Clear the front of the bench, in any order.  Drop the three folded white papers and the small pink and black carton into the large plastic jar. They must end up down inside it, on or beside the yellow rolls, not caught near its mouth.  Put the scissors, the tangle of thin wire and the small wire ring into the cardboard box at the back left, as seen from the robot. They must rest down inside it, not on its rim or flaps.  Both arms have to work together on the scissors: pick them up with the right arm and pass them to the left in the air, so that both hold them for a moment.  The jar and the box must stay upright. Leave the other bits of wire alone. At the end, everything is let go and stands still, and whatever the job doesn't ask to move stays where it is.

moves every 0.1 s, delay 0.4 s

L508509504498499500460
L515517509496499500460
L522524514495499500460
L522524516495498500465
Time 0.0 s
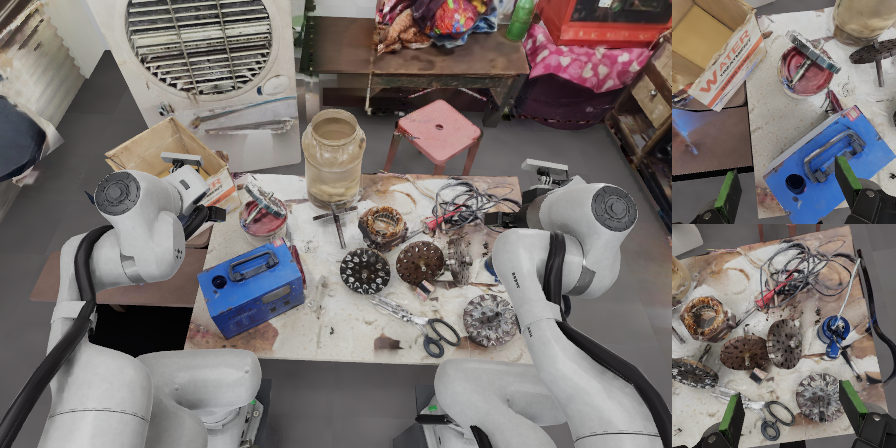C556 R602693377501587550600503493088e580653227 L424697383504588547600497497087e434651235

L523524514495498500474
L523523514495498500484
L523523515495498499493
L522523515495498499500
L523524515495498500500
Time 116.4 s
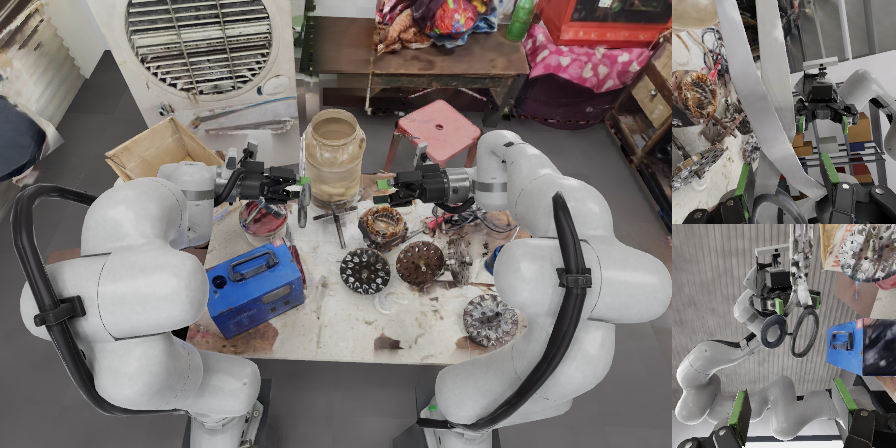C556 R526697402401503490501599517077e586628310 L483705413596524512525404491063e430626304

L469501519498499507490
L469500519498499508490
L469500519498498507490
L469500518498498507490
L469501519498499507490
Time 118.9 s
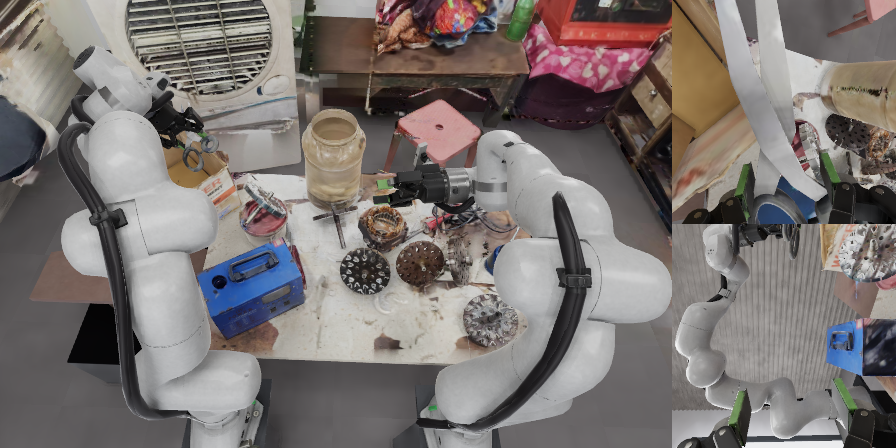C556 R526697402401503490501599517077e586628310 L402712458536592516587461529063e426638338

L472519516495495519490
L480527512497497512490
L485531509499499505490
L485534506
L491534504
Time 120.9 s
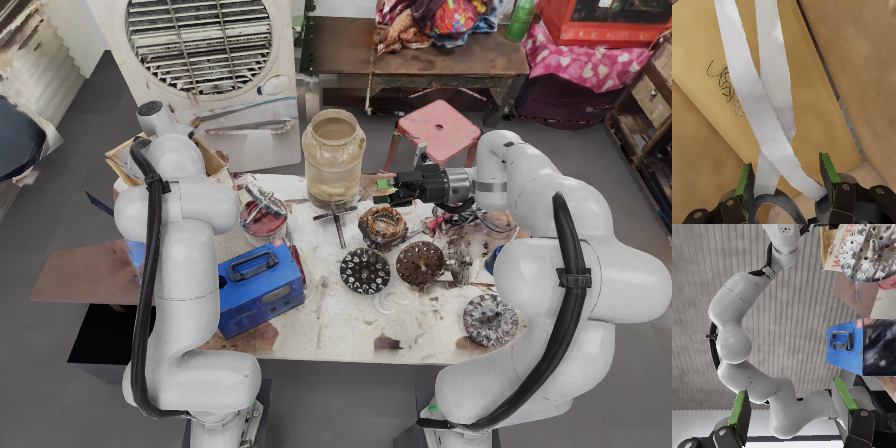C556 R526697402401503490501599517077e586628310 L383775468502600508591495541063e427662363

L498521502
L498512502
L498509501
L499509501
L499509501
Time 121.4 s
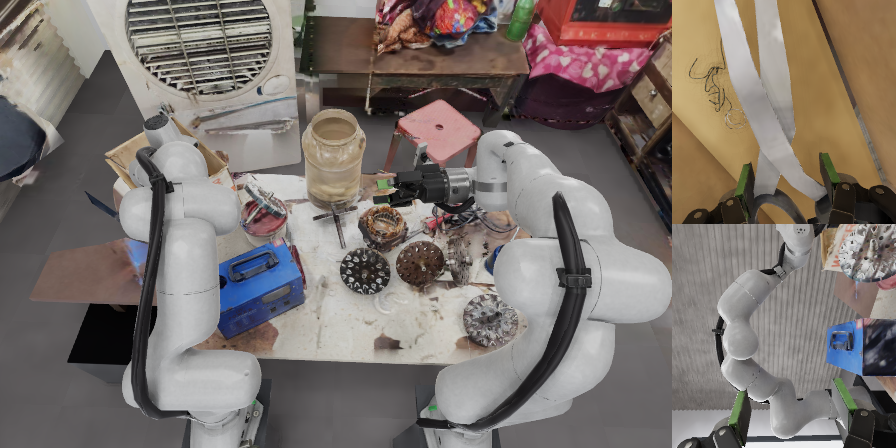C556 R526697402401503490501599517077e586628310 L382785468502600508591495541063e426666365

L499507501
L498508501
L498509501
L499507502
L499503502
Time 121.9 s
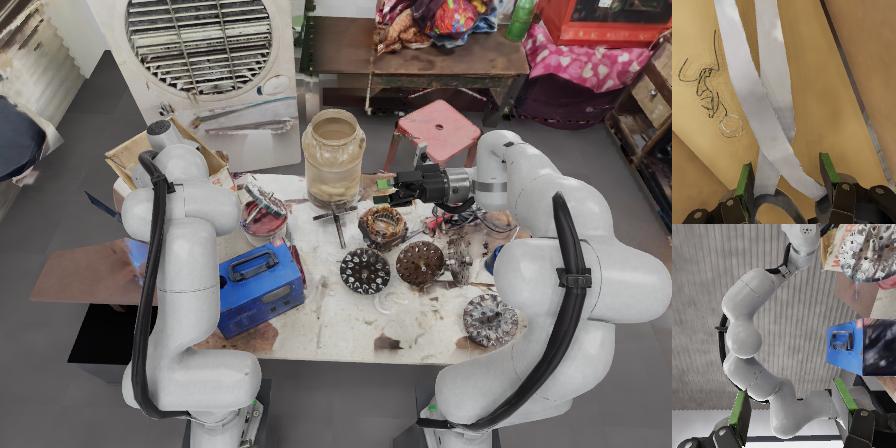C556 R526697402401503490501599517077e586628310 L382788468502600508591494541063e426669367

hold
hold
hold
hold
hold
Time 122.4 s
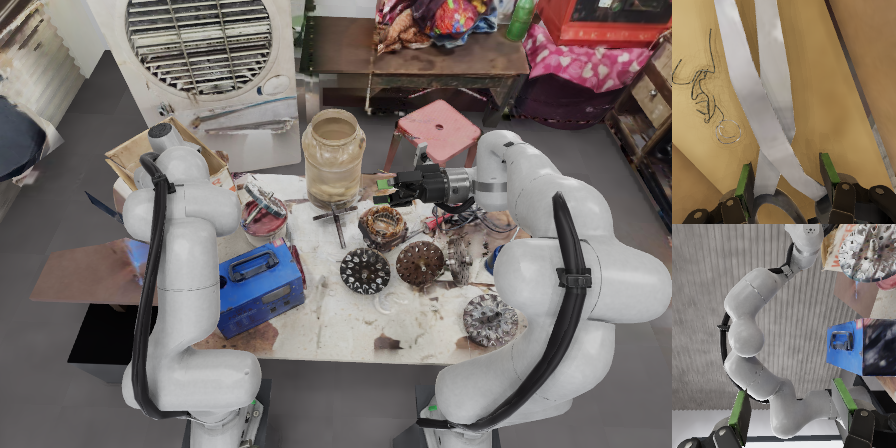C556 R526697402401503490501599517077e586628310 L382790468502600509591494541063e426670367

hold
L499500499500500501514
L500499499500500501514
L500499499500500501514
L501500499499500500509
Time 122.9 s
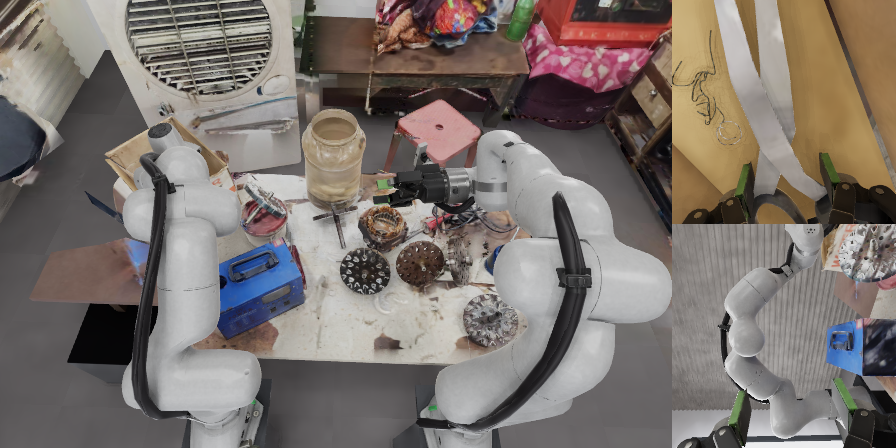C556 R526697402401503490501599517077e586628310 L382791468502600508591495540063e425670367

hold
hold
hold
hold
L500488501
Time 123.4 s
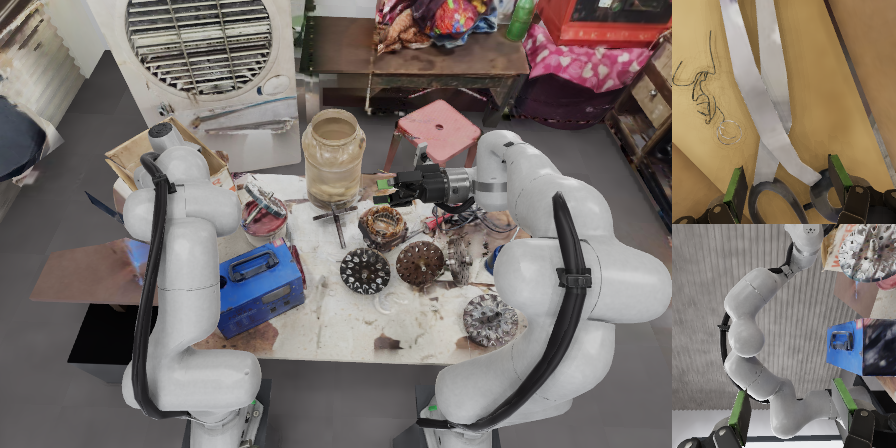C556 R526697402401503490501599517077e586628310 L382790468502600508591495540077e426670367

L500475500
L500454498
L501444497
L501440497
L501442497
L501444498
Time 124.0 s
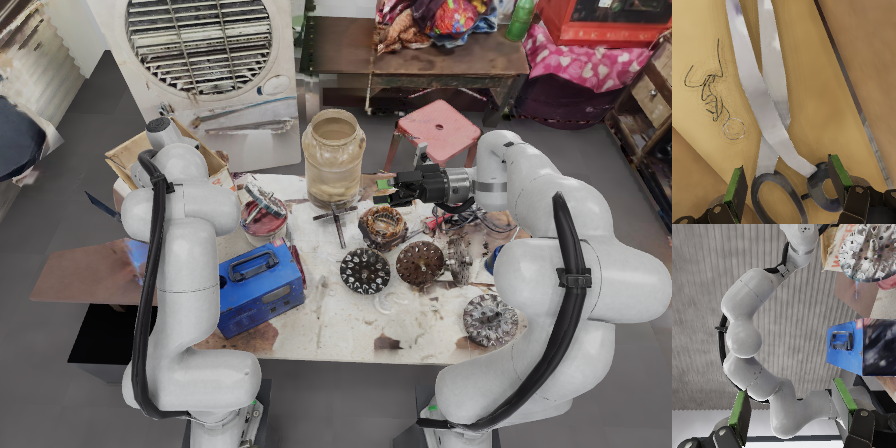C556 R526697402401503490501599517077e586628310 L382781469502600508592495540077e426666365

L501443498
L501442498
L501442498
L501447499
L501453499
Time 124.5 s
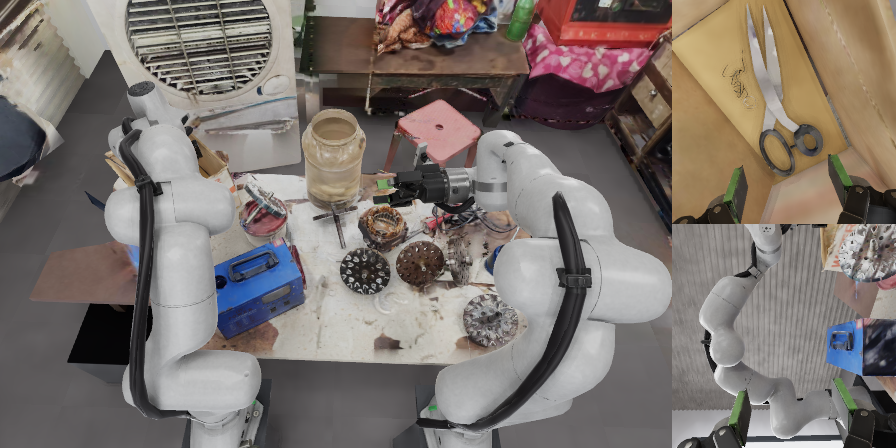C556 R526697402401503490501599517077e586628310 L382750469502600508591495540077e426654357

L500476499
L500494499
L501505500
L501502501
L501499500
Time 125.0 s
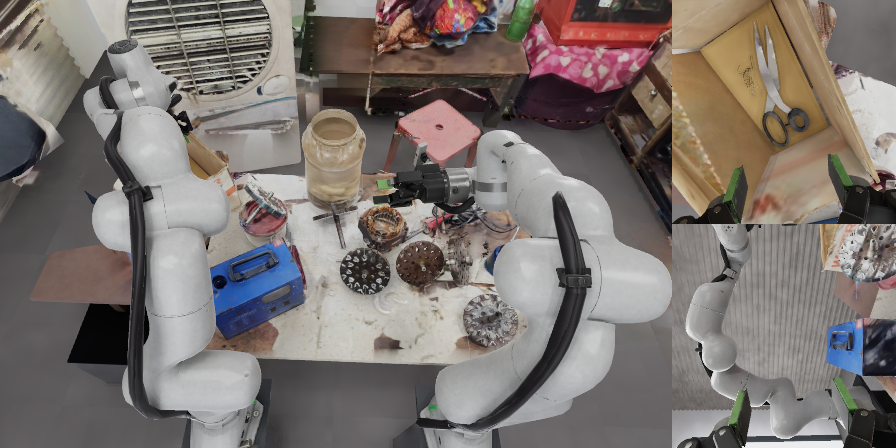C556 R526697402401503490501599517077e586628310 L382724468501600508591495540077e426649352

L501499499
hold
hold
hold
hold
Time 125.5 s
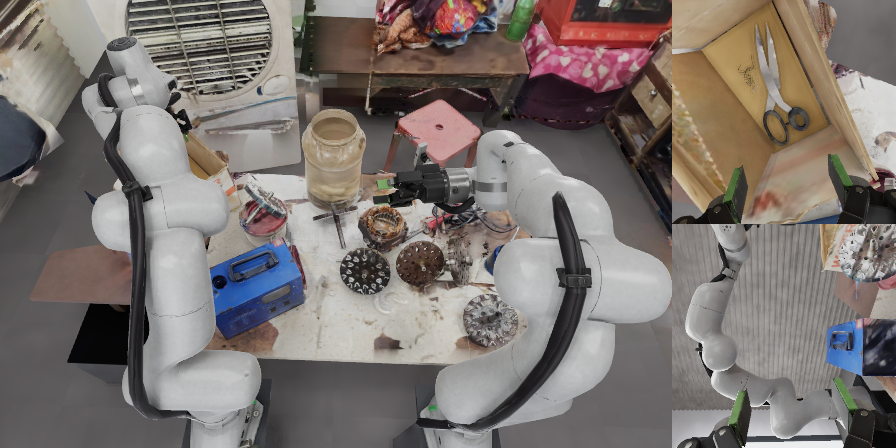C556 R526697402401503490501599517077e586628310 L382725469501600508591496540077e426649352

hold
hold
hold
hold
hold
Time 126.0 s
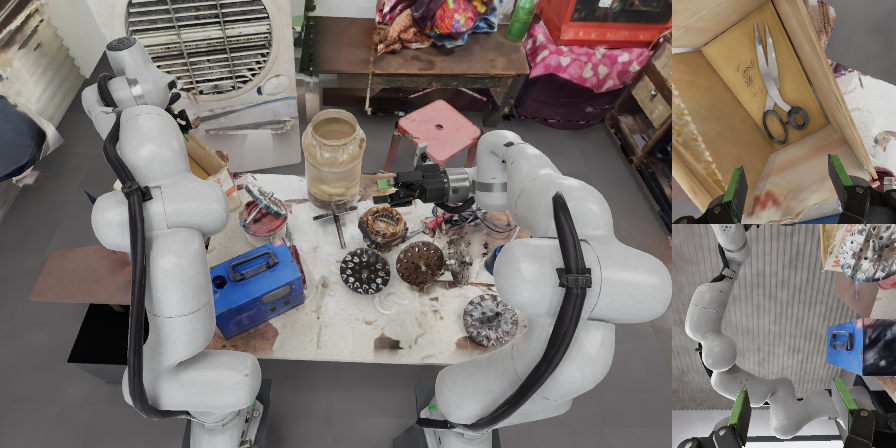C556 R526697402401503490501599517077e586628310 L382725468502600508591495540077e426649352

hold
hold
hold
hold
hold
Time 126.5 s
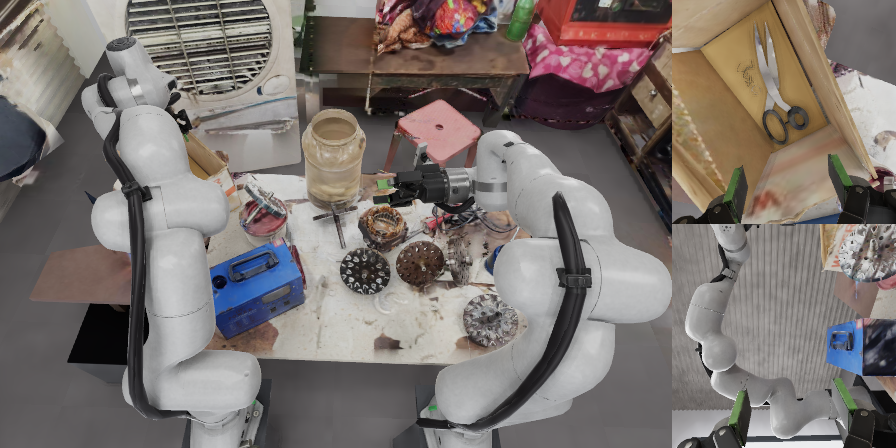C556 R526697402401503490501599517077e586628310 L382725468502600508591495540077e426649352

hold
hold
hold
hold
hold
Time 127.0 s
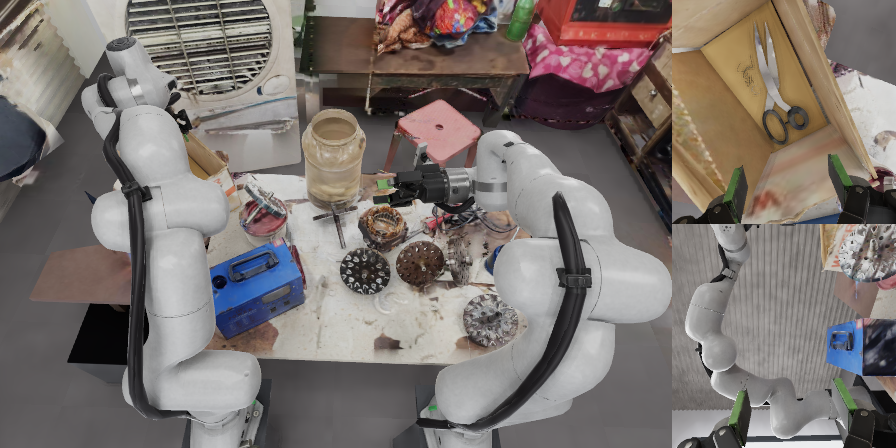C556 R526697402401503490501599517077e586628310 L382725468502600508591495540077e426649352

done
